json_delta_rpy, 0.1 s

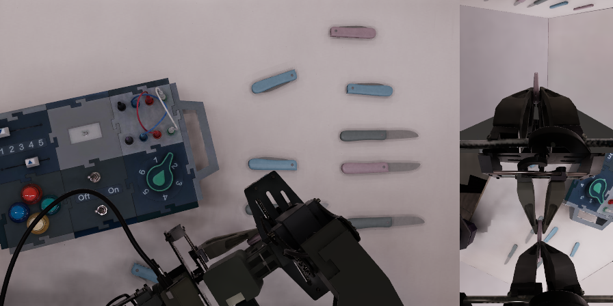R 249 -136 218, 0 0 -100, 86 51 0, 1. L 235 -111 194, 50 -87 -1, 87 50 0, 8. Camera 301 -4 844, 8 -11 -99, -4 -99 11

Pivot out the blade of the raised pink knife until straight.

{"right": {"position": {"x": 1.6, "y": -2.6, "z": 5.1}, "rotation": {"roll": 0.5, "pitch": -0.8, "yaw": 0.1}, "grip": 0.00}, "left": {"position": {"x": -0.1, "y": -0.1, "z": 0.6}, "grip": 0.00}}
